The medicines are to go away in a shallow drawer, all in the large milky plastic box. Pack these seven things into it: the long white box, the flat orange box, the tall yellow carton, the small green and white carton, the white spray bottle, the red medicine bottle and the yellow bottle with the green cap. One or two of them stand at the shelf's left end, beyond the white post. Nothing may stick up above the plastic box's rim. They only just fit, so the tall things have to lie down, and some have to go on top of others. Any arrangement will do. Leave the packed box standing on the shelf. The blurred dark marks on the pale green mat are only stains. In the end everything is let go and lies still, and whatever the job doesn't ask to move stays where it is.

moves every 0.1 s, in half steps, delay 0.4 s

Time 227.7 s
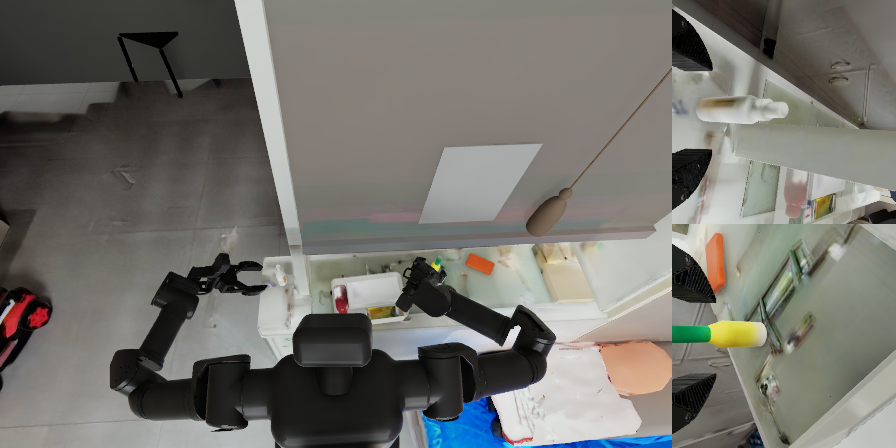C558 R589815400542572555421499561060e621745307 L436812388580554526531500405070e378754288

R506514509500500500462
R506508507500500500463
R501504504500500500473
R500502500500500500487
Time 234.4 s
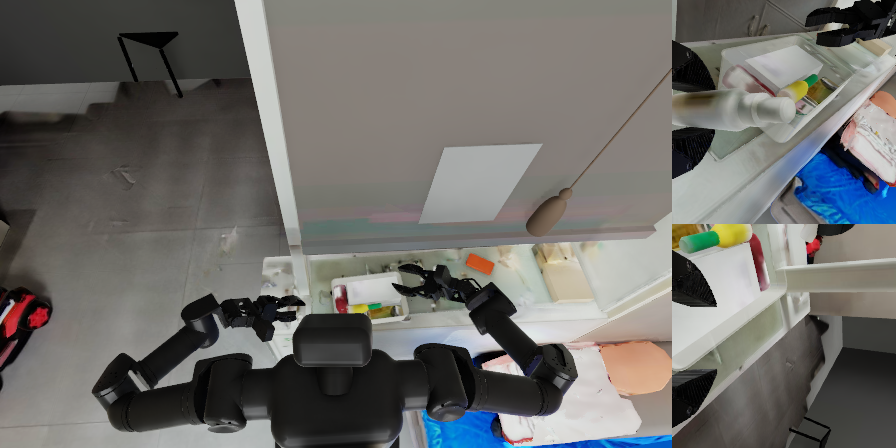C558 R560808391426540554555492583064e626743283 L474808356578557527461577449031e374747279

R612526528492562502518 L575484504548542501490
R613524525494562501513 L579488511548542503490
R615520523492562502518e481536474 L589488517549542504490
R614518521490560502513e480540484 L594490520547542507490
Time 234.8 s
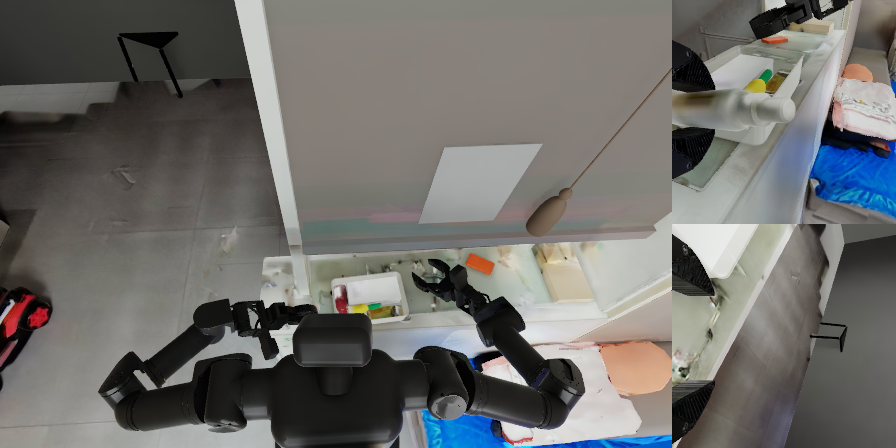C558 R584813400458542581588497548083e625744276 L487805352583551521449586494031e379755283

R616504527492560502511 L600490521548542509490
R618502526490562502506 L602492522548542511490
R615498525491560504500 L608492521548544513490e590528595
R609496522491558504500 L609494522549542515490e594514596
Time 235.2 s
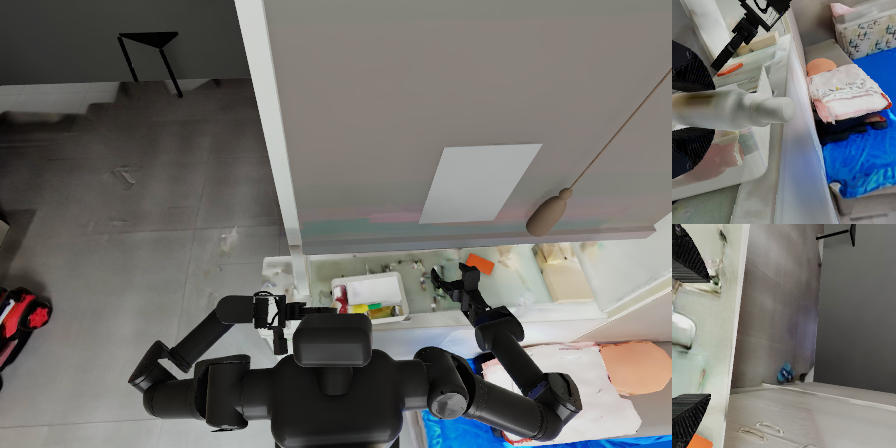C558 R606818403493547588600499509100e623749272 L502805354586550513449579534031e389765294

R583496519493544504500 L611494522547540513490
R556492517497528503500 L606498519545538514490
R529496509498514500500 L581500513534530512490
R507496504 L558500508523522509490
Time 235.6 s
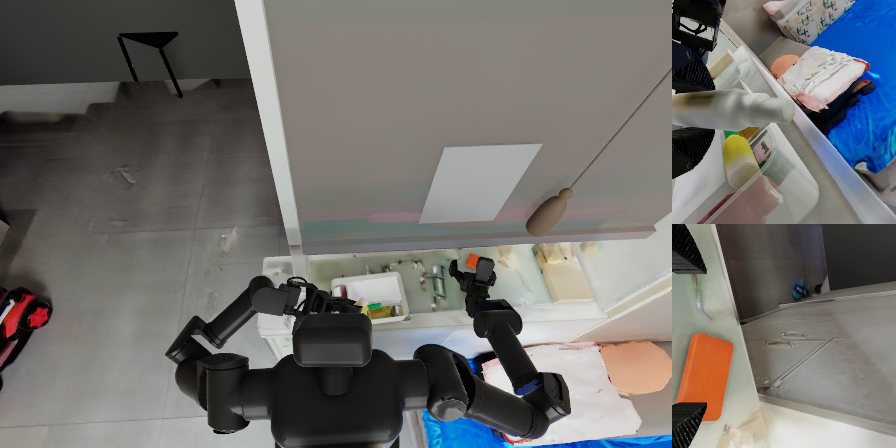C558 R631820407531555578593500463105e619755276 L524805359583555506459554573031e406771312

L527502508512510505490
L509498502
hold
hold
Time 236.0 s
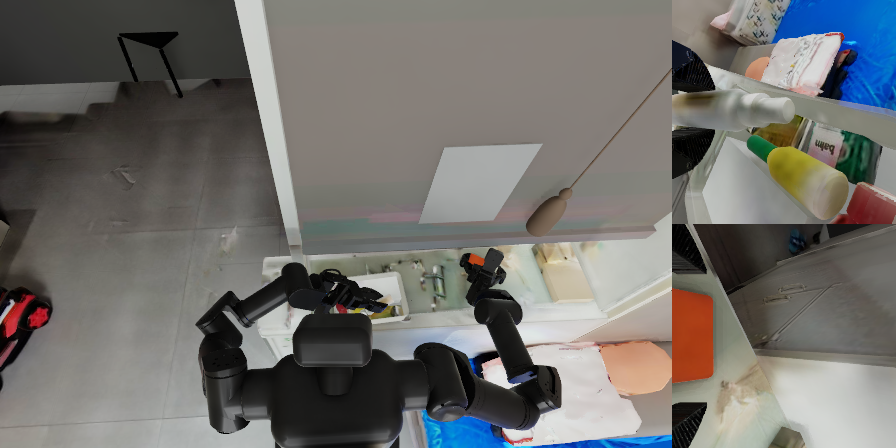C558 R638819409540557572588500452105e618758280 L542805362579561502475530592031e420769327

hold
R505522513 L511518501498500499490
R508542525 L521538503497502497490
R511550528 L522546499
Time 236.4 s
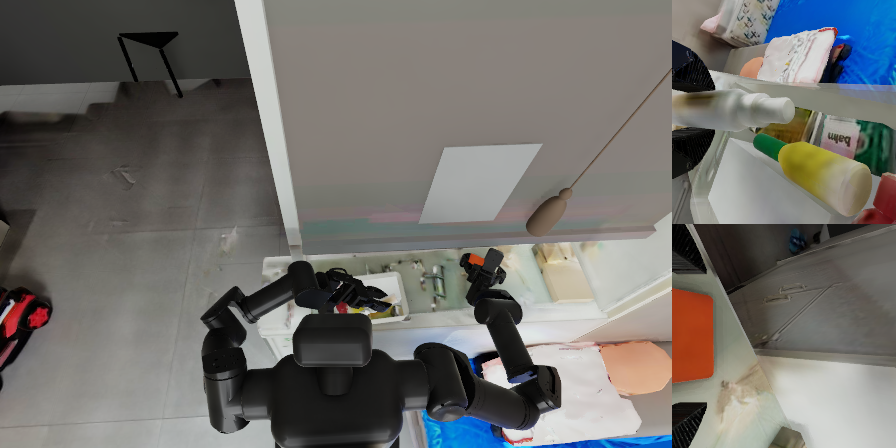C558 R638819409540557572588500452105e617759281 L543805362579561502475529592031e422768328

R511544528 L520542499
R512534522 L518528498
R508524517 L514522499
R507514511500500502478 L510516500
R504508507500500502478 L506512499
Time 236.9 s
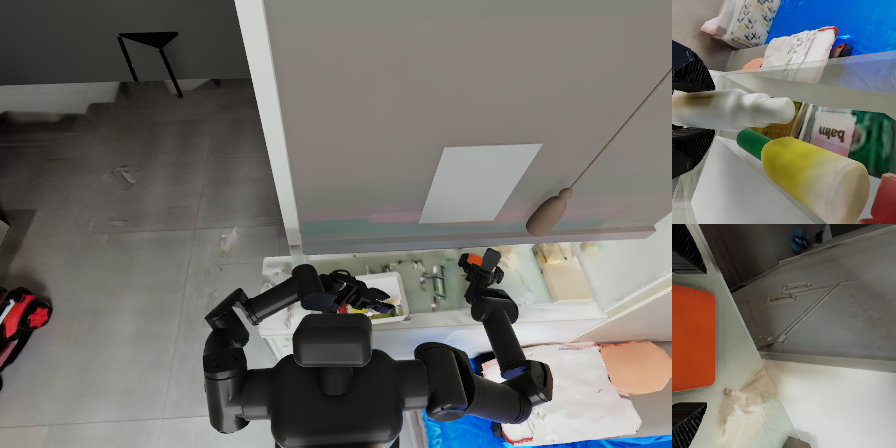C558 R640829414539557572588500452105e614763286 L547813363580560501476530592031e424769328

R505502503500500500482 L504506499
R500502500500500500486
R500502500500500500486
R500502500500500500486
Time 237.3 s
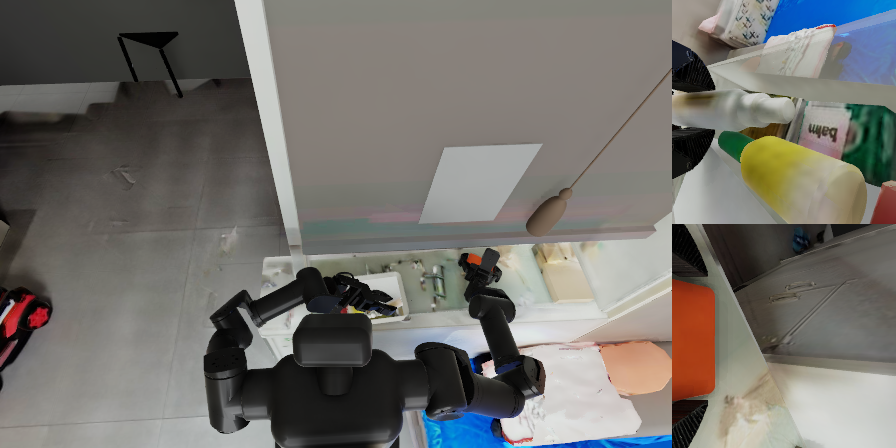C558 R641832416539557572588500452098e613765289 L549816363580560501476530592031e426770328

R492480494500498500490 L502498500500500500514
R482460486 L502500500500500500506
R442456481500488500490 L498484500
R401470475499480502490 L494470500
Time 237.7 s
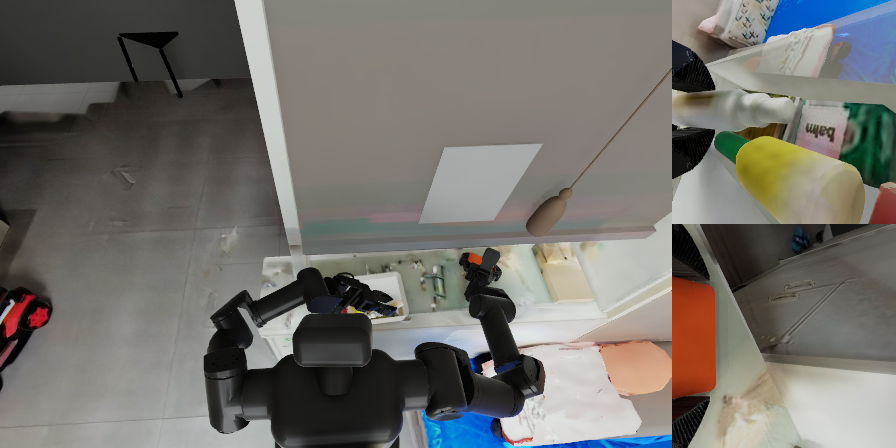C558 R641832416539557572588500452098e613764288 L549817363580560501476530592031e426770328

R381480468497478505490 L473448499495492495500
R379476468499480504490 L450440498487482491500
R378470466501480504490 L418458492473468484505
R378468464501480504490 L397472482464458478505
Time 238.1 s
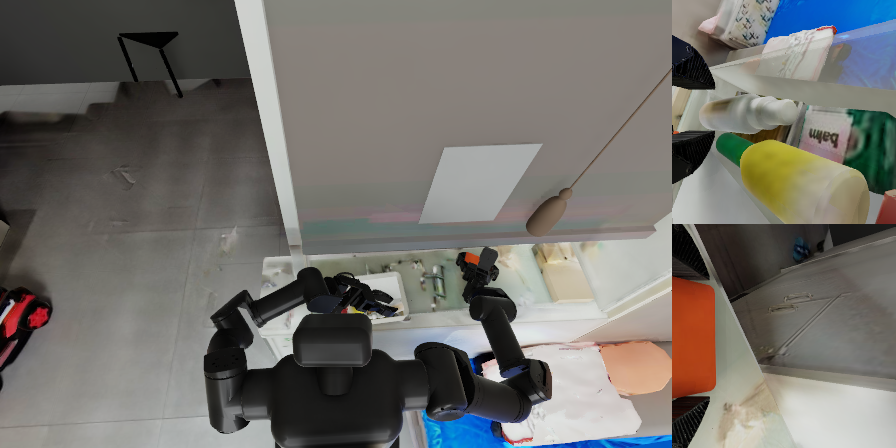C558 R630825412533558574591501459098e616761283 L549814362580560500476531592037e424771326

R381466461501482504490e497500470 L385488483460454479509e396518380
R381462461501482504490e493504473 L393486483461454477507e404502378
R381464460501482504490 L395492485462454479509
R381464461503482503490 L396494480459456477507
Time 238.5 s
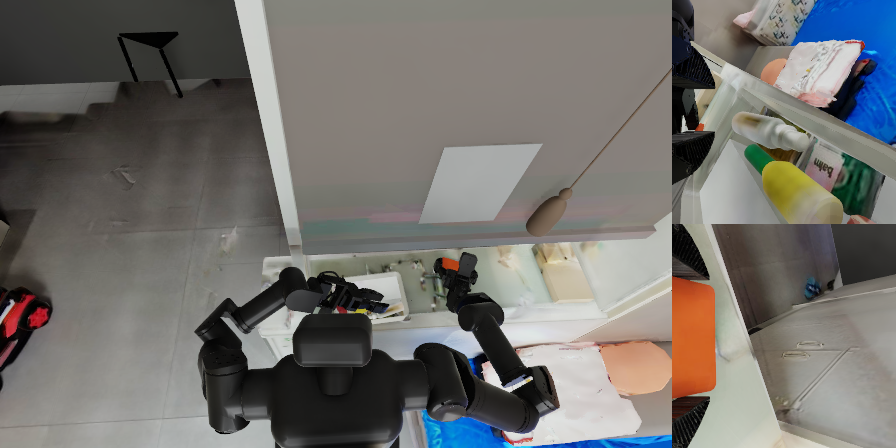C558 R602819404519559578596504473098e617759276 L531803359586550509461554574041e410773312

R378472458502478501490 L401494483457456478510
R376478459502478501490 L405498484458456480507
R375486461501476498490 L417500488458458480510
R372490464503474497490 L425502490455460478507
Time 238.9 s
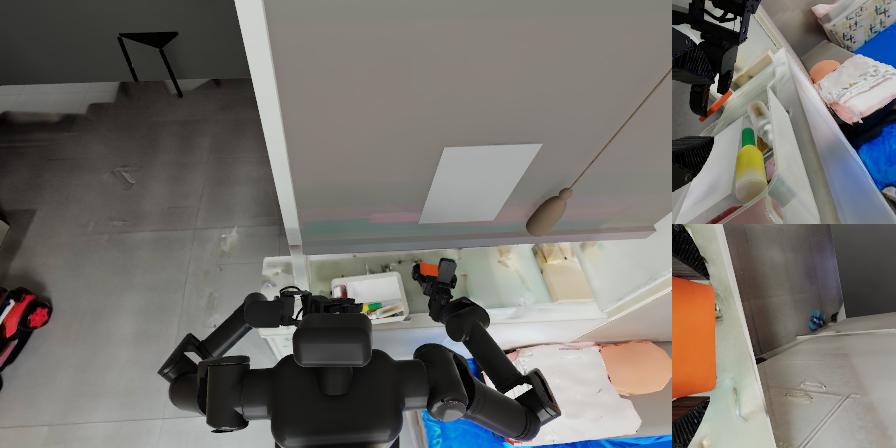C558 R578812396508559581599507486098e616760273 L510800357588539526454579539051e393771289

R375496469503474497490 L435502494455460478510
R377504469503472495490 L441504496455462478507
R406504480503478495490 L443502496455462476507
R433504486501484498490e474528511 L441502496455460476500
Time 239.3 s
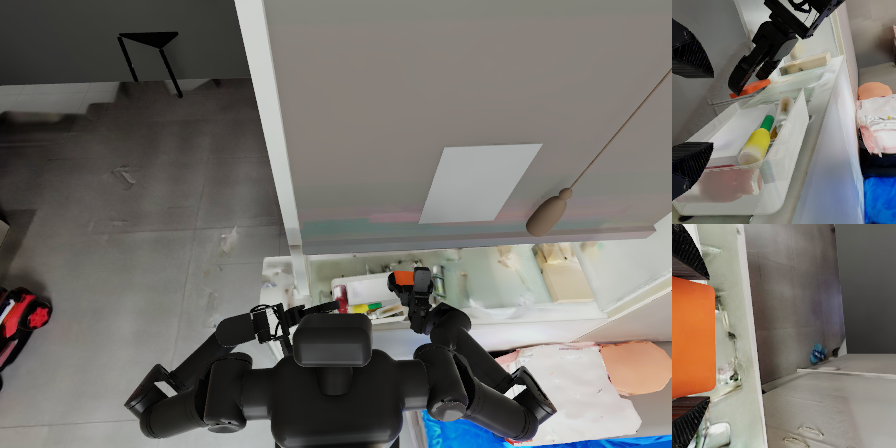C558 R556810389497558582600505501098e614763274 L495798356585535540461592502061e384763272

R468500498501492498490e482518502 L444500491457462478500e502472434
R488496501 L446498491460462479500e510476432
R499494504 L459496494471470484500
R500496502 L471498493481480490500
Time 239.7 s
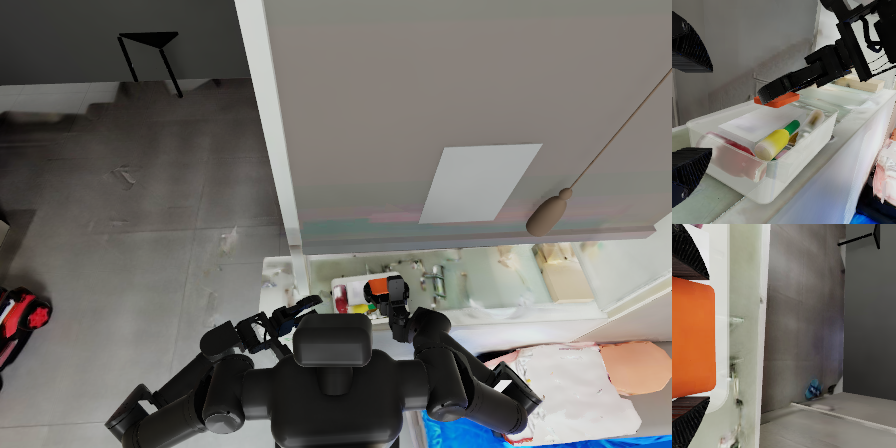C558 R536812384486557581599500517098e610768277 L481798357576536554487590458069e381755258

R500496502 L486498495490492494500
R500496502 L498498499
R500496500
hold
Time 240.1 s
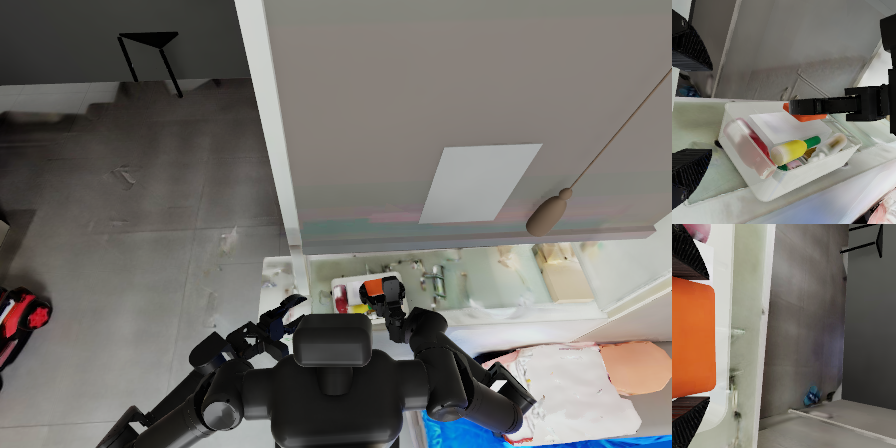C558 R536812384486557581599500517098e608770277 L474798356569539561505581442070e382752250

hold
hold
hold
hold
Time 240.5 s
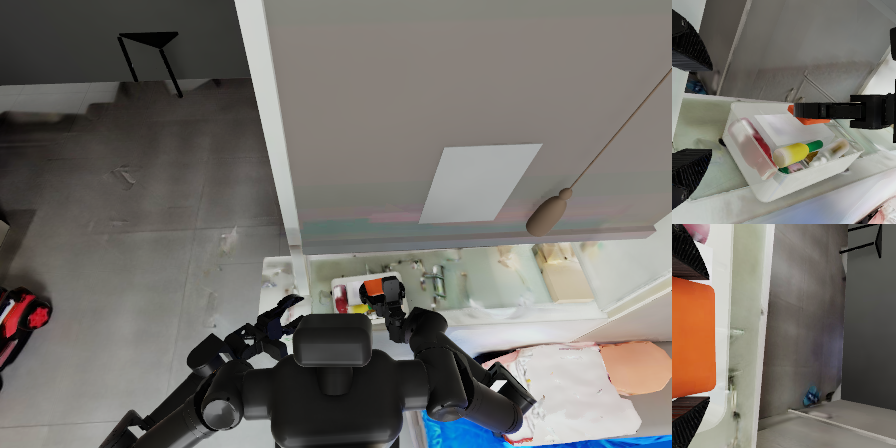C558 R535812384485557581598501517098e608770277 L473798356569539561507580441070e383752248

R500516500
R499530502502500500490
R493538498
R488532495
R489522497
R490514500
R494506501
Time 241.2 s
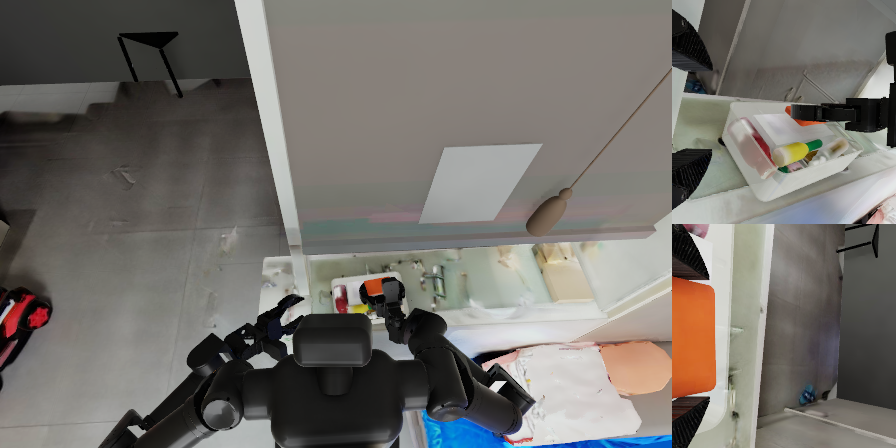C558 R535816384486556582599500517098e607771276 L473798356569539561506580441070e382752248

R496502501
hold
hold
R499502502500500502514
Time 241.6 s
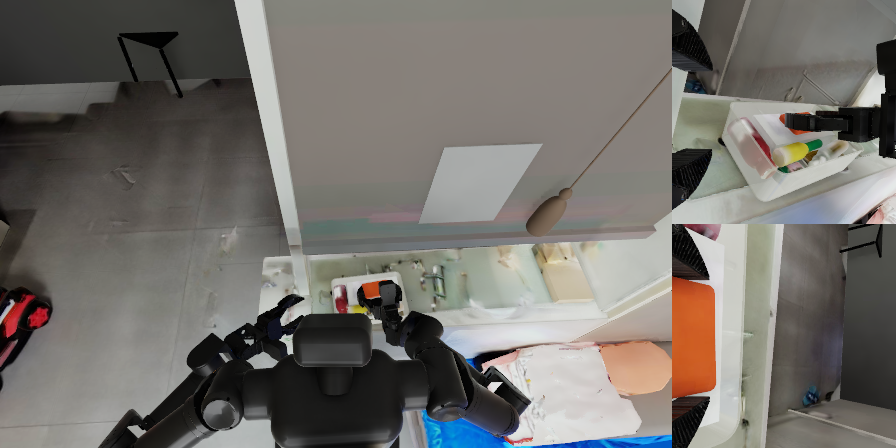C558 R534818384486556582599500517098e606772275 L473798356569539561506580441070e382752248

R499502502500500502508
R500502500500500500507
hold
hold
hold
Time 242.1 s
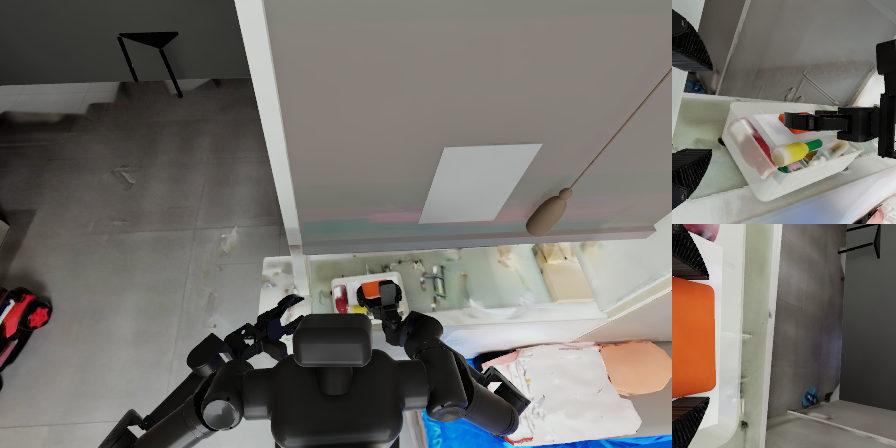C558 R534818384486556582599500517103e606772275 L473798356569539561506580441070e382752248

hold
hold
R500484498
R501468496
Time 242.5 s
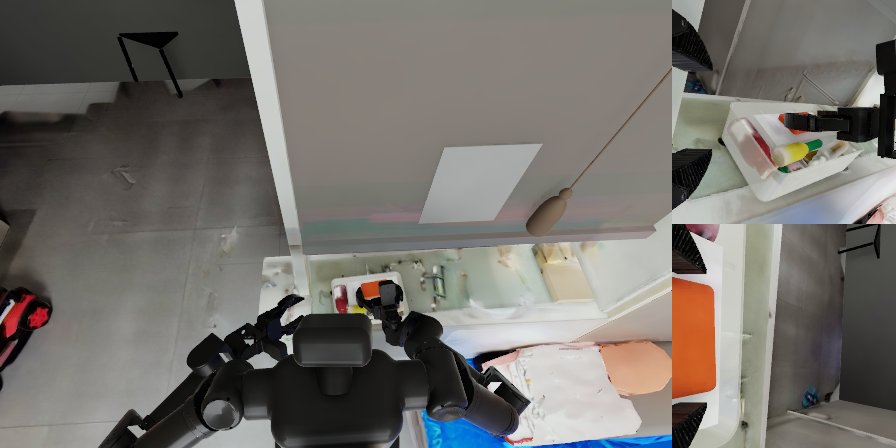C558 R534818384486556582599500517105e606771276 L473798356569539561506580441070e382752248

R522446497
R542436496498502500500
R586454499498504499500
R620474501500506500500
R637496497499510496500
R637504495499510494500e530426439
